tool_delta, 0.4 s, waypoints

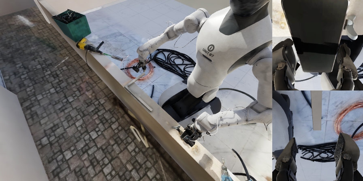R 65 982 902, 1 100 0, -68 1 74, 69. L 411 935 213, -6 100 -4, -66 -1 75, 72. Camera 1092, 0 84 54, 100 0 0

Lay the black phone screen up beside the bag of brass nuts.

R500500500500500500501 L497345551501495501460
